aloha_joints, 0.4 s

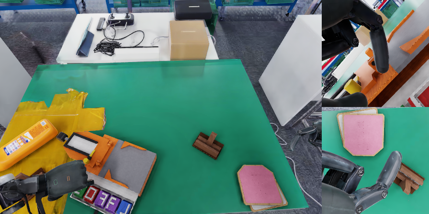R joints -26 -79 18 -104 -46 57 14, 291 -343 354, -47 53 -70, 88 31 -35, 62, tips 90 120 71, 58 149 148, 33 95 74, 11 104 76, -11 113 68. L joints -31 48 -66 -94 -72 7 -21, 321 226 82, 38 -10 -92, 2 99 -10, 25, tips 47 -127 87, 4 -131 147, -10 -96 73, -31 -98 75, -50 -97 68. Camera 153 -23 734, 59 -2 -81, -2 -100 1
[-0.542, 0.843, -1.143, -1.639, -1.264, 0.128, -0.367, 0.26, 0.047, -0.127, 0.087, 0.004, -0.131, 0.147, -0.010, -0.096, 0.073, -0.031, -0.098, 0.075, -0.050, -0.097, 0.068, -0.453, -1.380, 0.312, -1.823, -0.804, 0.993, 0.250, 0.60, 0.090, 0.120, 0.071, 0.058, 0.149, 0.148, 0.033, 0.095, 0.074, 0.011, 0.104, 0.076, -0.011, 0.113, 0.068]

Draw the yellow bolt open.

[-0.761, 0.753, -1.168, -1.353, -1.214, 0.236, -0.541, 0.31, 0.046, -0.127, 0.087, 0.004, -0.131, 0.147, -0.010, -0.096, 0.073, -0.031, -0.098, 0.075, -0.050, -0.097, 0.068, -0.453, -1.380, 0.312, -1.823, -0.804, 0.993, 0.250, 0.59, 0.091, 0.120, 0.071, 0.058, 0.149, 0.148, 0.033, 0.095, 0.074, 0.011, 0.104, 0.076, -0.011, 0.113, 0.068]
